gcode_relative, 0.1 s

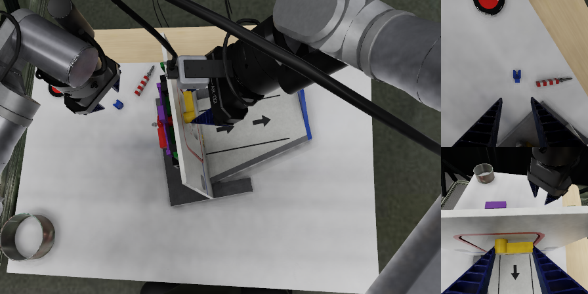R 367 -63 210, -15 74 -65, 98 20 0, 55. L 425 147 90, 10 14 -98, 81 -59 0, 45. Camera 155 -203 856, 21 13 -97, 3 -99 -13

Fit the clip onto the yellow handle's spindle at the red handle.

T1 G91 G1 X0.0 Y0.0 Z0.0 A0.0 B0.0 C0.0 S13.7
T2 G91 G1 X0.0 Y0.0 Z0.0 A0.0 B0.0 C0.0 S43.8
